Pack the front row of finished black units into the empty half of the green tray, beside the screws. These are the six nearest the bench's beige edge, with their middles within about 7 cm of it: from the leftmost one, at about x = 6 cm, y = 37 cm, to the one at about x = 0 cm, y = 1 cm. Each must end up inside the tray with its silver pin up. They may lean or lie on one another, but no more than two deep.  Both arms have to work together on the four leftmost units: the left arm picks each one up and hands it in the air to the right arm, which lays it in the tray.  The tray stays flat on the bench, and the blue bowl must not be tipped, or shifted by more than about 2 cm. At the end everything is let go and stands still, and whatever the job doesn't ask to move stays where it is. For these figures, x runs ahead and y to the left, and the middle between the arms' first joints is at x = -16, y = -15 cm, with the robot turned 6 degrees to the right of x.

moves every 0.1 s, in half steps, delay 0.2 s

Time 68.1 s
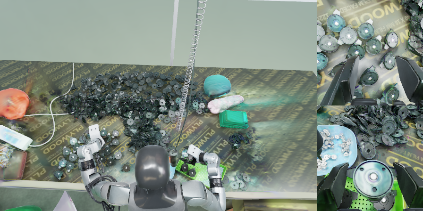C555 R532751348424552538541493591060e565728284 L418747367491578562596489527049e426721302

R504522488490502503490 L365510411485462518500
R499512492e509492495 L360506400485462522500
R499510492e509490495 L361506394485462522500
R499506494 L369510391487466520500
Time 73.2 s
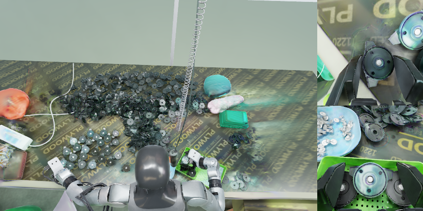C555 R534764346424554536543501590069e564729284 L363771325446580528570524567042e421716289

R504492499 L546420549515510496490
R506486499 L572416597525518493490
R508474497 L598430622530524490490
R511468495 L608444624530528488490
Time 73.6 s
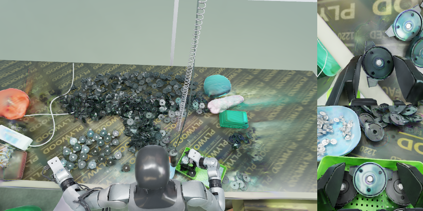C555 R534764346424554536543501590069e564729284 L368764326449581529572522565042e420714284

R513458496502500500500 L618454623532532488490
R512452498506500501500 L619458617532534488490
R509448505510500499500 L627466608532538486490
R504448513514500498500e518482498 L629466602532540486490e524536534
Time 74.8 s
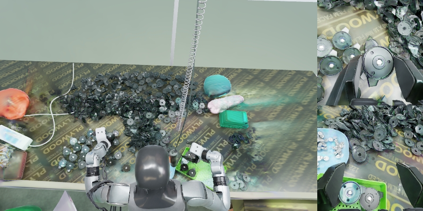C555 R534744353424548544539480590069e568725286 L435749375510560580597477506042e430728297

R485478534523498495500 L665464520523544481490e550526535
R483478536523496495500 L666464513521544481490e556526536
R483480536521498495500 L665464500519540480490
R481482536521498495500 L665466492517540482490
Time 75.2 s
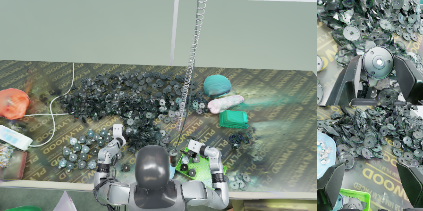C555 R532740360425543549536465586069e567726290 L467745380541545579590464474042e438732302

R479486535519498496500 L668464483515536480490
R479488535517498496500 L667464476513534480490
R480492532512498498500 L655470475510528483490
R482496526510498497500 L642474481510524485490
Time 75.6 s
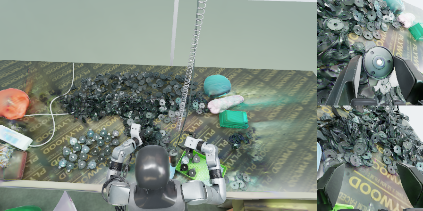C555 R529737365425540553534456583069e566727294 L491742378560536572579457456042e447736306

R485500518508498499500 L609486497507516491490
R488500515506500499500 L585492512507512493490
R491500509 L552492515506508497490
R493498505 L533492513505504497490
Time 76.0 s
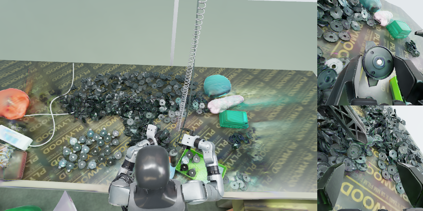C555 R526737369425538554533451580069e564727298 L514741376570529565570453445042e457737309

R497498504 L517486506505502497490e518498504
R497496504 L514482502505502497490
R497496504 L510478501506502497490
R497496504 L506482501505502497490
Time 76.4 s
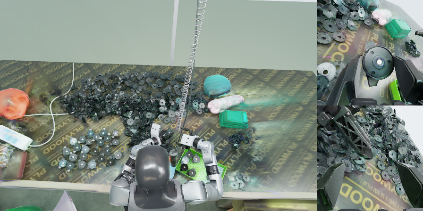C555 R525737370425538554533450580069e564727298 L517742377571529564569453445042e460737311

L508480501505502497490
L508480501505502497490
L508482501505502497490
L506486501
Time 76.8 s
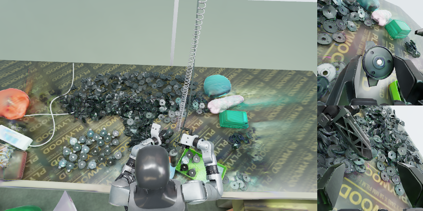C555 R525736370425537555533450580069e564727299 L517742377571529564569454445042e461737311

L504492501
L504494501
L502496500
hold
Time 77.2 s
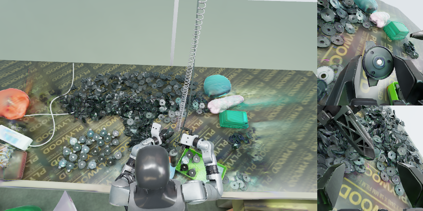C555 R525736370425537555533450580069e564727299 L517740378571527564568454444042e461736311

hold
hold
R495504503500498500509
R491506507500498500509
R475518517498496502506
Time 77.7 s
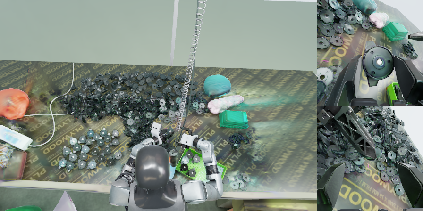C555 R525736370425537555533450580072e563728300 L518740378572527564568454443042e461736311

R462526527495494503500
R453532532496496501500
R451534532
R458530525
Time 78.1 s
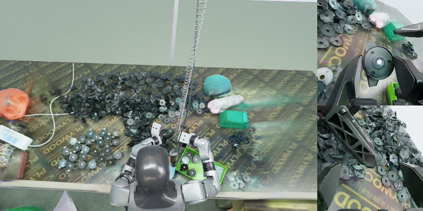C555 R519739375423537552532452581078e560728304 L518740378572527564568453443042e461736311

R465522521
R478514511
R487508506
R494502501
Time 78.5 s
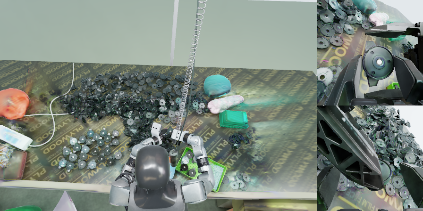C555 R513744379424538552532452582078e556729308 L518740378572527564568453443042e461736311

R494498499
R494496499
R494496499
R494496499
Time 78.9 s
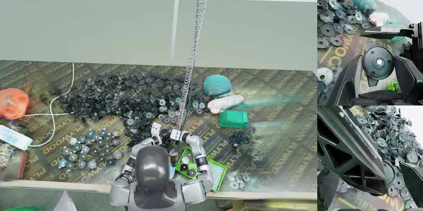C555 R512744379424538552532452582078e556729309 L518740378572527564568454443042e461736311

R496496499
R498496500
hold
hold
hold
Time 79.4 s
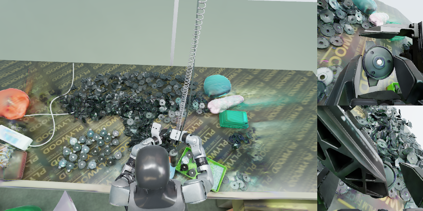C555 R512744379423538552532452582078e556729309 L518740378572527564568454443042e461736311

hold
R500500500500500500460
R500500500500500500460
R500500500500500500460
R500500498500498500460
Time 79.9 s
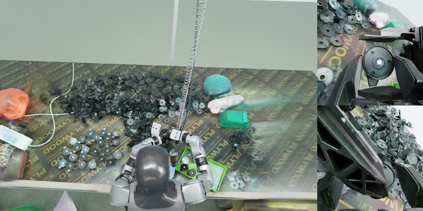C555 R512744379423538552532452582061e556729309 L518740378572527564568454443042e461736311

R500500498500498500460
R500500498500500500460
hold
hold
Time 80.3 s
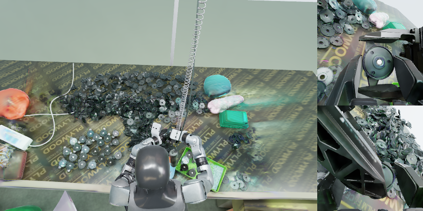C555 R512744379423538552532451582061e556729309 L518740378572527564568454443042e461736311

hold
hold
L498502502500500500514
L497502504500500500507
L492502499500500500505
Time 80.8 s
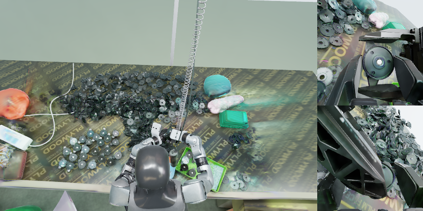C555 R512744379424538552532452582061e556729309 L518740377572527564568453443043e461736311

R502502502 L489500492
R502502502 L466488471
L444484454500498500500
L410476447500488500500
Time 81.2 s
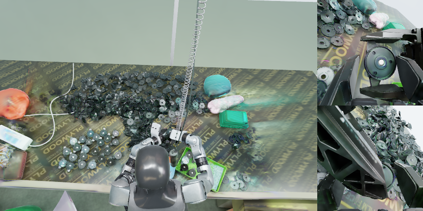C555 R512744379423538552531451582061e556729309 L516740377572526564568453443049e460737310

L392470449500478498500
R504500499498500502490 L376468461502470498500
R507498495 L373470471504466499500
R525494479491506505490 L383476482502470498500e475504450
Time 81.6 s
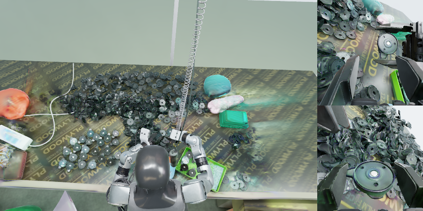C555 R512744379423538552532451582061e556729308 L500737369565528571573453451049e452740301

R543488466489510509490 L395480486502474498500e479500461
R563486440482516514490 L418488491500482500500
R573488425479518519490 L437494491500490500500
R581494410477520521490 L464498495
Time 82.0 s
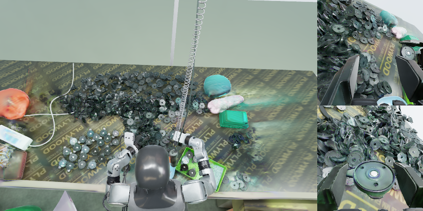C555 R519744373425539553538460583061e559730300 L479733366551526582581453465049e447740292

R583498406477522523490 L478504495
R581506406477522523490 L491508495
R577512410477522521490 L495510495
R565522422481520520490 L497510495
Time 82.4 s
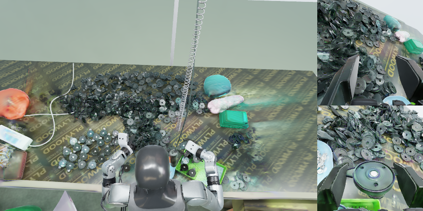C555 R531747357427539556552478583061e563729285 L474732366550524583581454465049e444739290

R556526431483518518490 L497510495
R541530453486514512490 L497510495
R529532468489510509490 L498506498
R514524484493506505490
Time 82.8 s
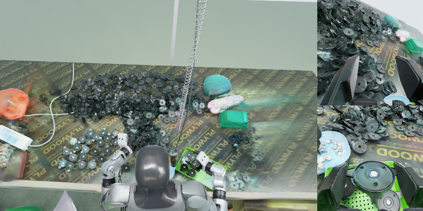C555 R543752343430539560564497577061e562727272 L474732365549525583581453466049e444739290

R510518489495504503490
R505510491
R503508492
R501506492
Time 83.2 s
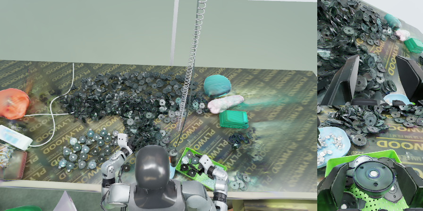C555 R545755342431538561566500575061e561727270 L474733365550526583581453466049e444739290

R501506492
R501506492
R501506492
R501504494
R501502496
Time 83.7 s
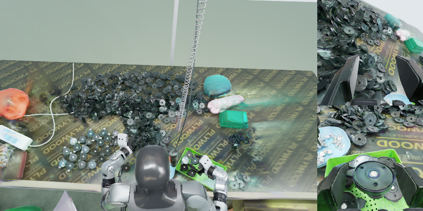C555 R545755341431538561566500575061e561727270 L474733365550526583581453466049e444739290

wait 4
R500506500
R500512502
R500528502
R500538502
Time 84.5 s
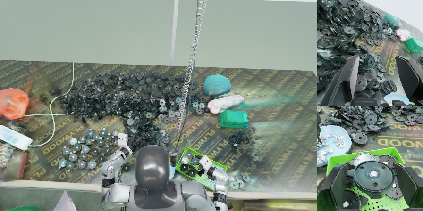C555 R545756341431538561566501575061e561727270 L474733365550526583581453466049e444739290

R500540500
R500534498
R500522498
R498514500
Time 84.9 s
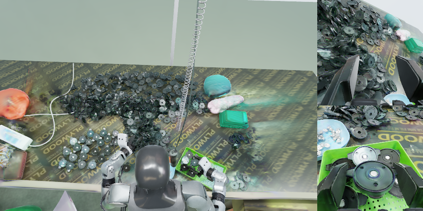C555 R545761341431538561567501575061e559729271 L474733365550526583581453466049e444739290

R498506502
hold
hold
hold
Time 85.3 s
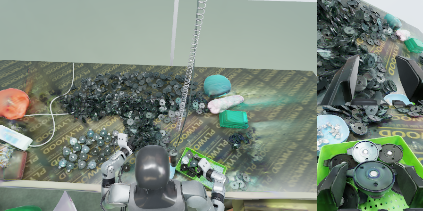C555 R545763341431539561566501575060e559729272 L474733365550526583581453466049e444739290

R500502500500498500514
R500502500500498500509
R500500500500498500507
hold
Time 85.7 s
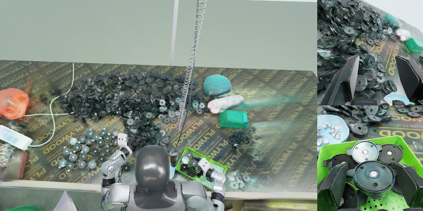C555 R545764341430538561566501575070e559730272 L474733365550526583581453466049e444739290

hold
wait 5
R502492498
R505486497
R516454488
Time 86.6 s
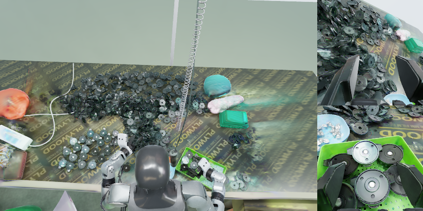C555 R545763341430539560565501576069e560729272 L474733365550526583581453466049e444739290

R529430480503502505500
R540406475511502512500
R548398474519502521500
R550410476519502521500
